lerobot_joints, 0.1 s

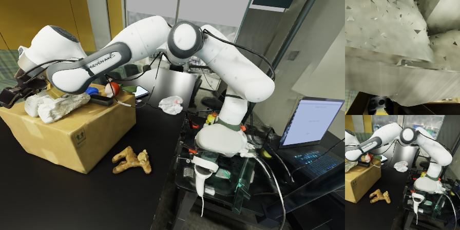R joints 8 60 21 -63 -25 164 6, 850 349 309, 60 31 -74, -44 90 1, 77. Camera 199 564 576, 16 -84 -52, -95 -27 15
{"j1.pos": 7.7, "j2.pos": 60.2, "j3.pos": 21.2, "j4.pos": -63.0, "j5.pos": -25.1, "j6.pos": 164.0, "j7.pos": 6.3, "grip.pos": 85}

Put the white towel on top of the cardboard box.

{"j1.pos": 7.6, "j2.pos": 59.9, "j3.pos": 21.3, "j4.pos": -63.5, "j5.pos": -25.0, "j6.pos": 163.8, "j7.pos": 6.5, "grip.pos": 85}
